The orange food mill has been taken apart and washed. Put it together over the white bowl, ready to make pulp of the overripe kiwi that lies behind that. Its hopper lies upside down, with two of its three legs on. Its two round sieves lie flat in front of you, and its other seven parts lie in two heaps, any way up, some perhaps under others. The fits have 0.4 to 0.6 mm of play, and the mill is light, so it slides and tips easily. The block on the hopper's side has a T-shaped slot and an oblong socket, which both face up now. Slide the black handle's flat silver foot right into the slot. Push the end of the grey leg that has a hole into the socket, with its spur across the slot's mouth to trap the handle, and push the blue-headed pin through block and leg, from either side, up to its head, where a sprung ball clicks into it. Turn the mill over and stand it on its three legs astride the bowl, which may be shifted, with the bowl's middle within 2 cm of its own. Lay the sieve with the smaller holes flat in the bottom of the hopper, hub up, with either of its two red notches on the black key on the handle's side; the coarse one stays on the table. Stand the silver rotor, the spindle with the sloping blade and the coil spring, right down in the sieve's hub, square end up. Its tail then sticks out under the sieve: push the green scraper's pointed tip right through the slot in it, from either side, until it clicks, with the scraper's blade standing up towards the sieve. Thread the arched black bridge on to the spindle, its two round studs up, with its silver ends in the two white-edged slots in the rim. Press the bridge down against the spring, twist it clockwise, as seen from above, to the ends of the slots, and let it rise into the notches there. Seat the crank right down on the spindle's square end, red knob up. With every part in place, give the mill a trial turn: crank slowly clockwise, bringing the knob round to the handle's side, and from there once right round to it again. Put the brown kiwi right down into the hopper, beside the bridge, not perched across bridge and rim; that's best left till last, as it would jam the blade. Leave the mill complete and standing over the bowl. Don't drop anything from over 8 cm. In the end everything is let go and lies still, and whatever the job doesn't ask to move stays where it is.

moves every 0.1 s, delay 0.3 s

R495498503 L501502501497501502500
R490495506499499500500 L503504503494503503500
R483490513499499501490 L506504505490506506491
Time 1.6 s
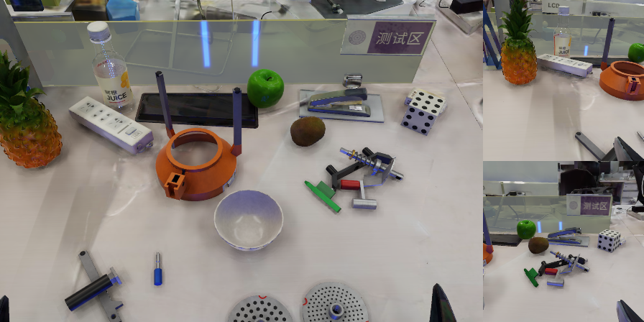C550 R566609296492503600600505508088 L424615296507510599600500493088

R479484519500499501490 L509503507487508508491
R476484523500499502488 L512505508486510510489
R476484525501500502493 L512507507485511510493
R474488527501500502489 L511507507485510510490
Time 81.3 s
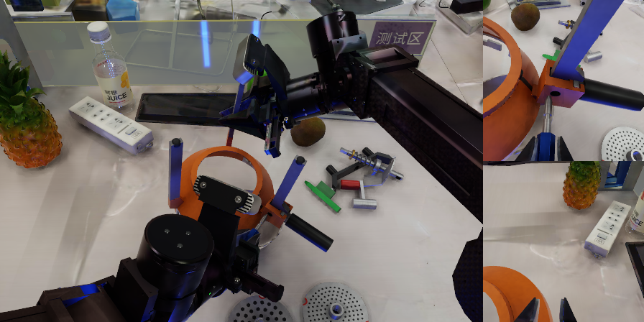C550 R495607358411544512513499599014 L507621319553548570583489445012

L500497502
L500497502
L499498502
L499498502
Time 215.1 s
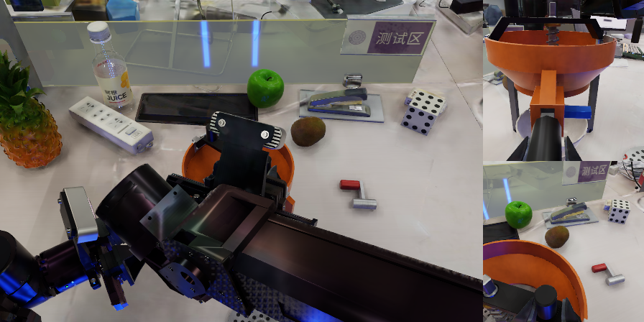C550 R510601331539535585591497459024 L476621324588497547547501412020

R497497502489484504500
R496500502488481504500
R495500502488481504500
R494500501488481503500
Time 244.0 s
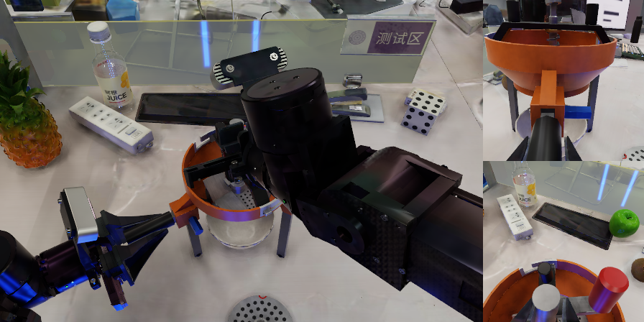C550 R502591337467547582593500538017 L476621324588497547547501412020

R500506501512500495490
R501507502507500496490
R503509502503501497490
R503506504
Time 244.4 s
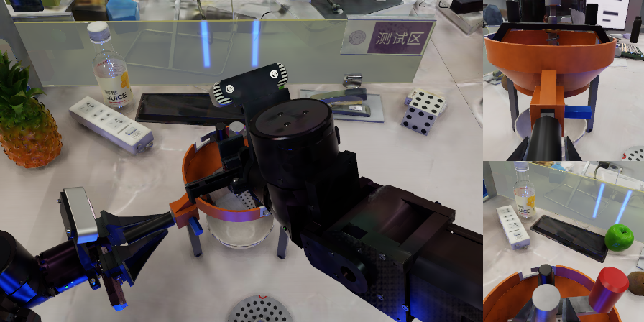C550 R501592337466537587592493539017 L477621324588497547547501412020

R503503504
R503502503
R503502503
R503502503
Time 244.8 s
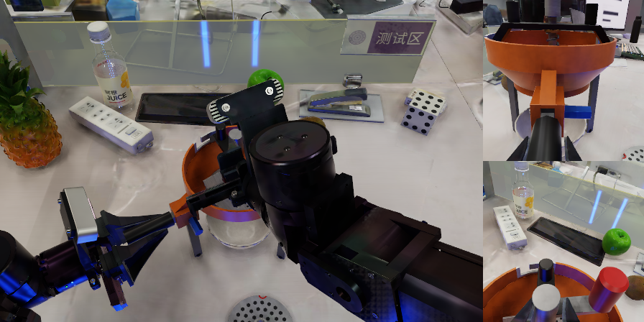C550 R501595336467534588592490539017 L476621324588497547547501412020

R503502503
R503502503
R503502503
R503502502
R503502502
R503502502
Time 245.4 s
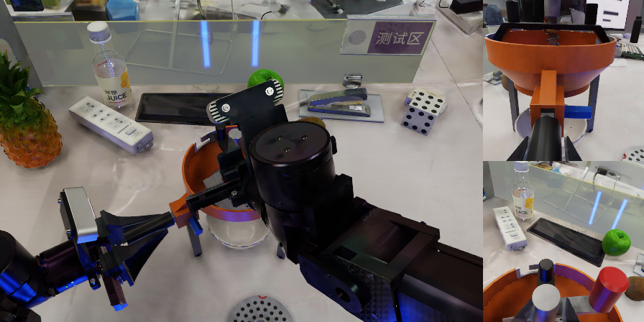C550 R501595337467534588592490539017 L476621324588497547547501412020

R503502501
R503502501
R502502501
R500501500500500500517
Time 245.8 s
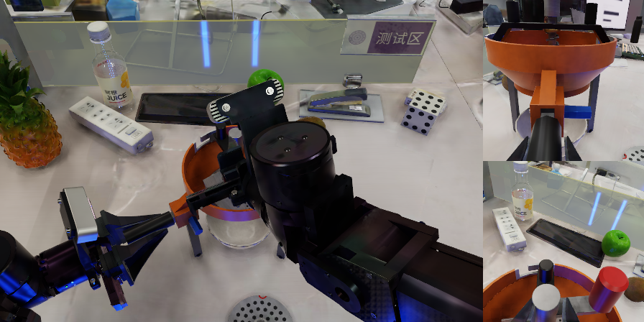C550 R501595337467533588592490538017 L476621324588497547547501412020

R499499500500499500517
R498498499500499500514
R497496497
R501493490
R504491483
R507486485497500501500
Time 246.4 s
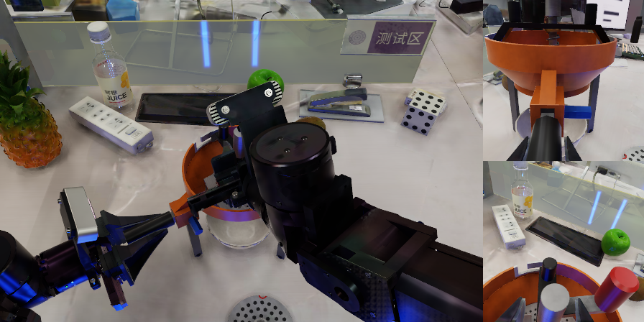C550 R501595337467534588591489539033 L476621324588497547547501412020

R508475493496502503500
R508472504492503503500
R507474511488503502500
R506478514485504502500
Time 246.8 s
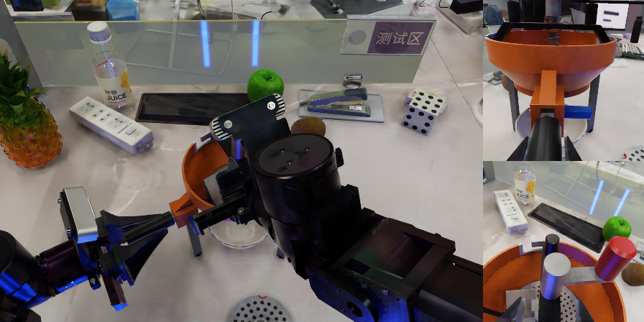C550 R504597332468541586591487540033 L476621324588497547547501412020

R505482512483504501500
R505482511483504501500
R505482511484505501500
R504486507489504502500
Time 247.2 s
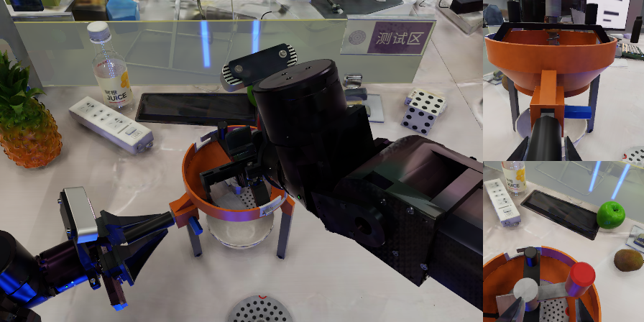C550 R507590337473556578593493537033 L476621324588497547547501412020

R502489503493503502500
R500488501498502503500
R498487501501501504500
R497487502503501504500
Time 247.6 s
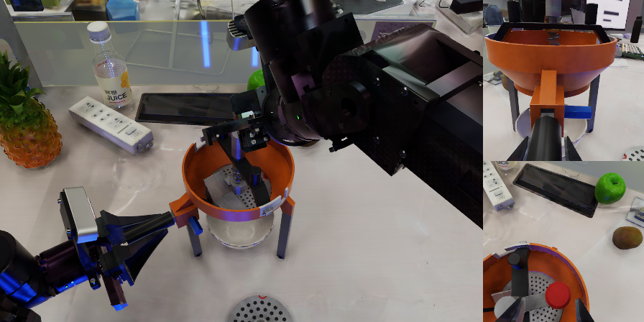C550 R509588340478571567594498533033 L476621324588497547547501412020

R497487503504500504500
R497487503504500504500
R497487503504500504500
R497488502504500503500
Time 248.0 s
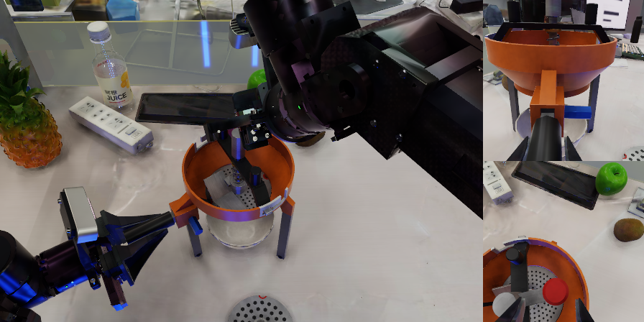C550 R510588340479574564595499532033 L476621324588497547547501412020

R498490501503501502500
R499493500
R500497500
hold
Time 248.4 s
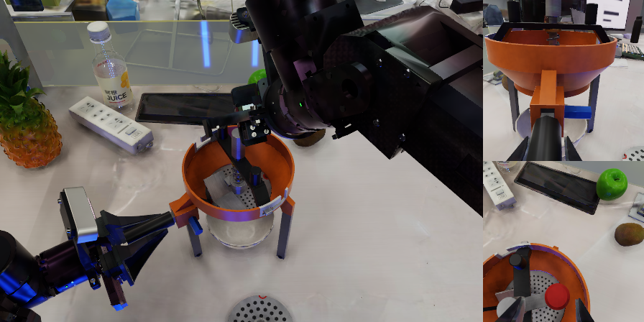C550 R509586341477572566595500532033 L476621324588497547547501412020

hold
hold
R500503501
R500506503
R500510504
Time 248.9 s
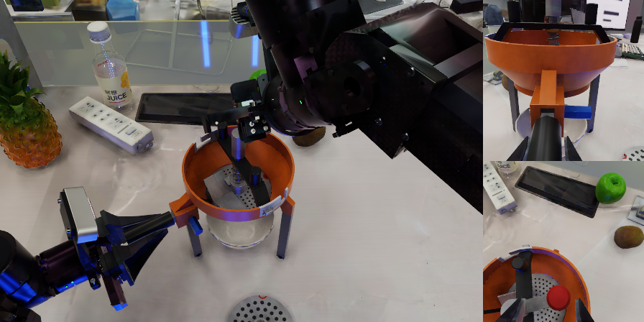C550 R509585341477571567595501532033 L476621324588497547547501412020

R501511505
R501510505
R501510504
R500510503
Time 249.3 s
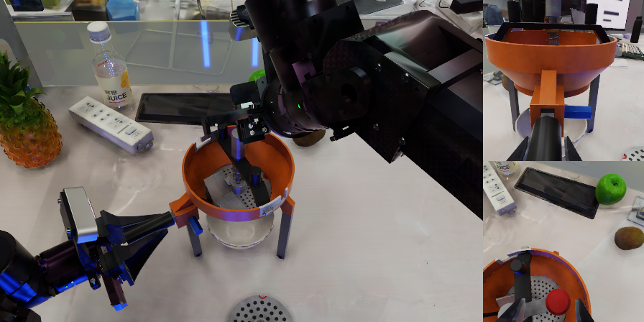C550 R509587342477570567595501532033 L476621324588497547547501412020

R500511503
R500510504
R500509502499499499466
R499507502499499499466
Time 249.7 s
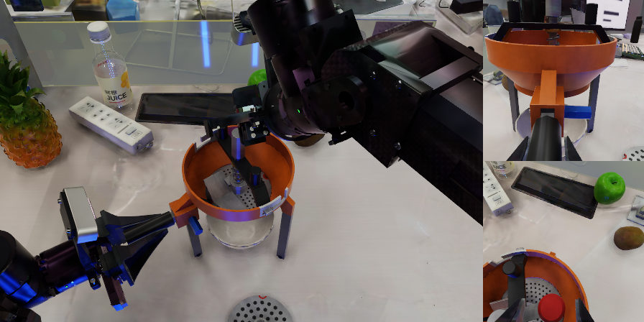C550 R509589343477570568595501531033 L476621324588497547547501412020

R499506501499499499480
R499506500499499499483
R499506500499499499483
R500506500498499499483
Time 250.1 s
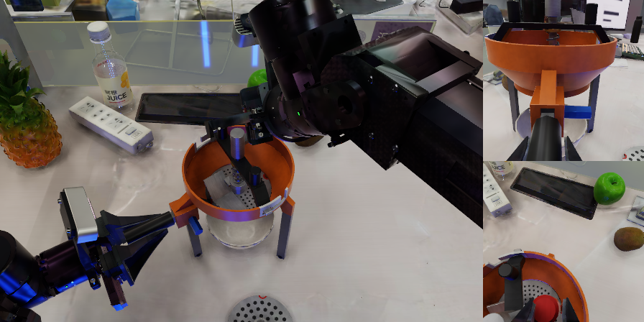C550 R509590344477570568595501531017 L476621324588497547547501412020

R500506499
R500506499
R501505499
R501505499
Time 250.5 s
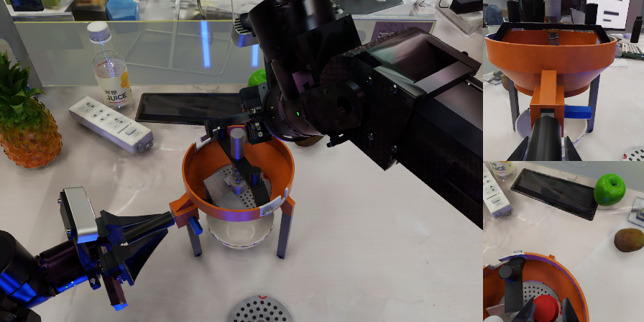C550 R509590344477570568595501531017 L476621324588497547547501412020

R501505498
R501505498
R501504498
R501504498
R501504498
R501504498
R501506496
R502508494498499499490
R503508489498498499490
R503508485497498499490
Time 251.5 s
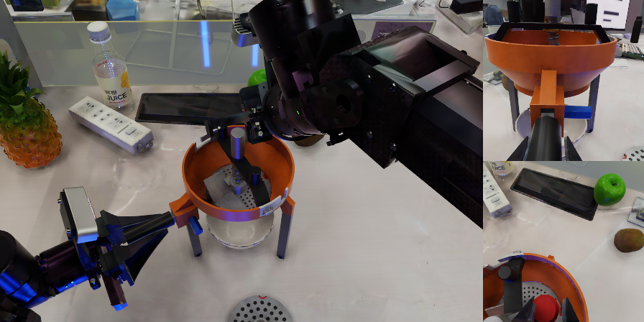C550 R509590344477570568595501531017 L476621324588497547547501412020

R502508482497498498490
R500508480497498498490
R498508479497499499490
R495508479496499499490
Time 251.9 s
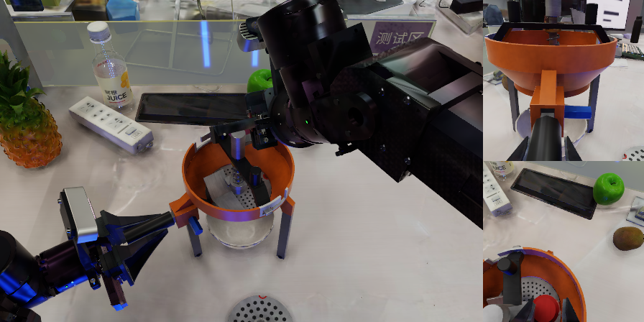C550 R511590342477569569595501531017 L476621324588497547547501412020

R492508480496498500490
R490508479496498500490
R488509480496498501490
R485509481496498501490
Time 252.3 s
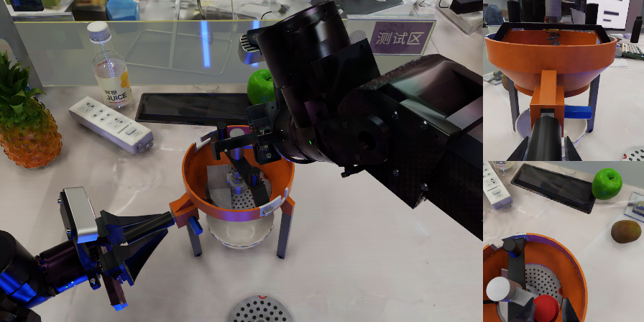C550 R511590337478569569595499531017 L476621324588497547547501412020

R483509483496498501490
R481509484495497502490
R478509486495497502490
R476509488495496502490
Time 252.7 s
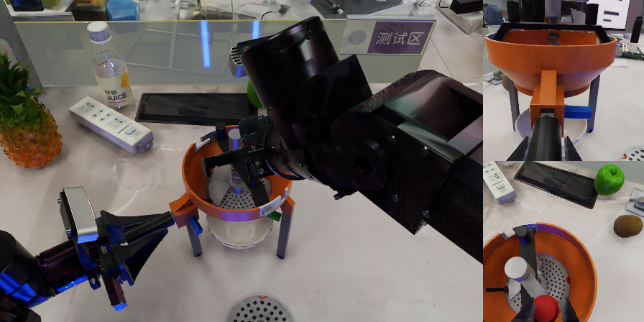C550 R509590332480569570595498530017 L476621324588497547547501412020

R476508492496497503490
R479508495496498502490
R481508499497499502490
R484508502497500501490
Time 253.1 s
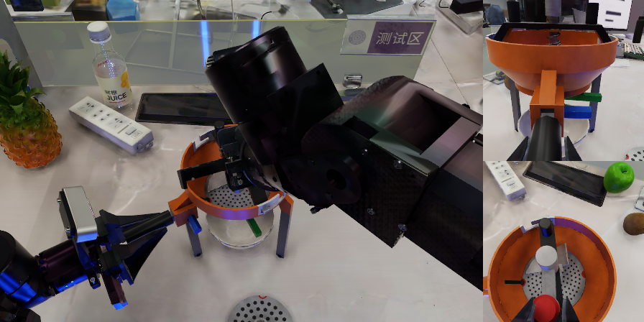C550 R503590329479569569595498532017 L476621324588497548548501412020

R487507504497501501490
R488507506497501500490
R491507508497502500490
R492507510497502500490
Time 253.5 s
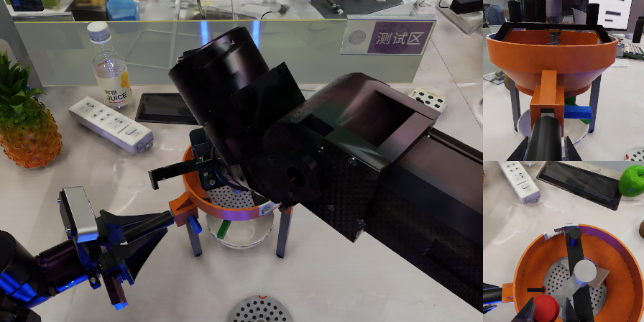C550 R496590329476569568594500534017 L476621324588497548548501412020

R495507511497502500490
R495507511497501501490
R497506512
R498507513
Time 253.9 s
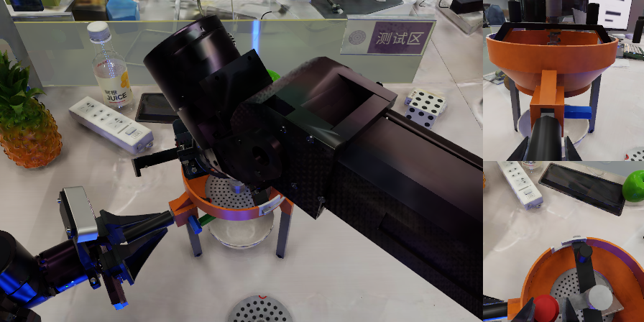C550 R492590333477570568594499533017 L476621324588497548548501412020

R500507513
R502506513
R504507512
R506507512
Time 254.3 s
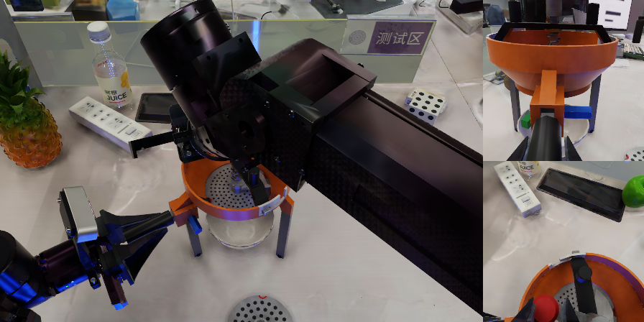C550 R491590338477570568595500532017 L476621324588497548548501412020

R508506511
R510506510
R512507508
R514507508
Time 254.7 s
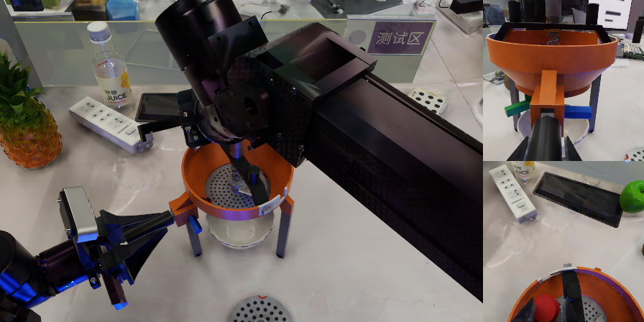C550 R493590344476570568595501533017 L476621324588497548548501412020

R516507505
R517506503
R517506500
R518507498
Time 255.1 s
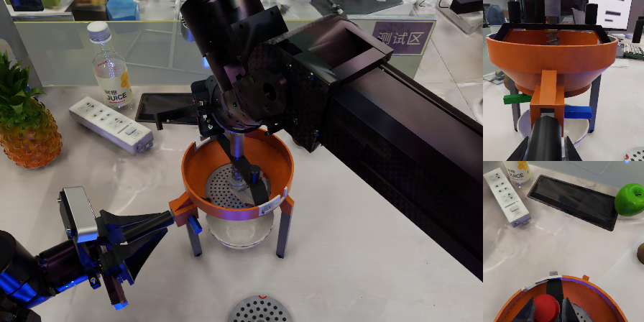C550 R496590347475570568594502533017 L476621324588497548548501412020

R518506495
R516506493
R515507490
R513507488
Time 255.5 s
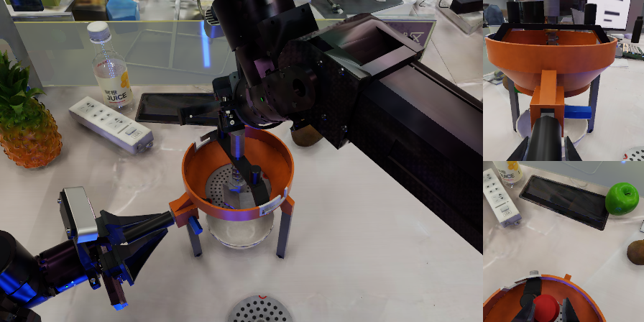C550 R502590349476569568595502532017 L476621324588497547547501412020

R512507486498499498490
R510507485498499498490
R507507483497499498490
R505508481497499498490
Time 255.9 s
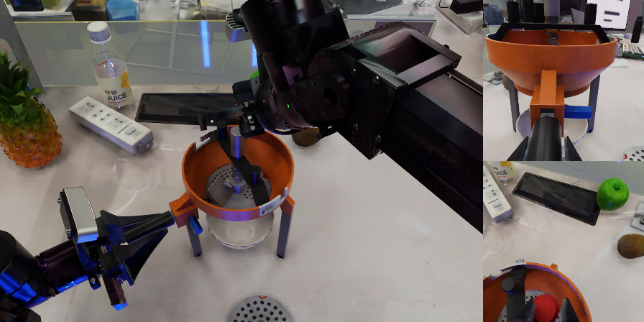C550 R508590346476569568595502531017 L476621324588497547547501412020

R503508480497499499490
R501508479496499499490
R498508480496499499490
R496508479496499499490
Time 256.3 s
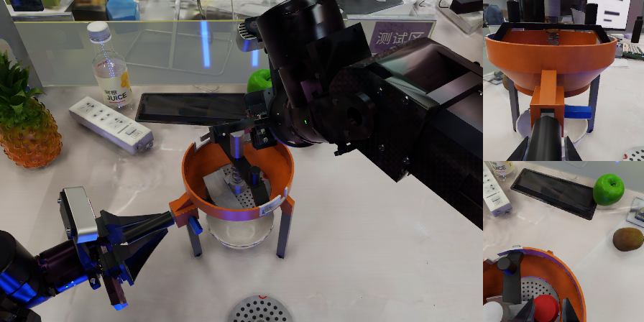C550 R511590342477569569595501531017 L476621324588497547547501412020

R493508478496498500490
R491509479496498500490
R488509480496498500490
R486509481496498501490
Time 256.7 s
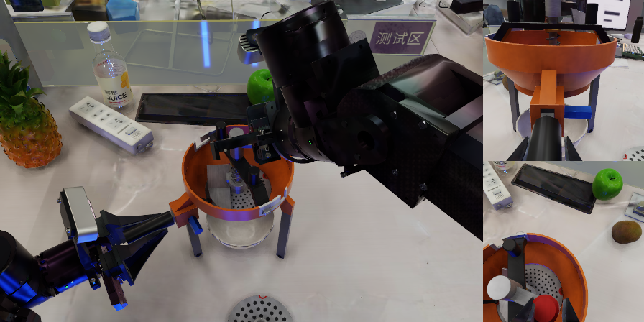C550 R511590337478569569595499531017 L476621324588497547547501412020

R483508483495498501490
R481509484495498502490
R480509487496498502490
R479509490496498502490
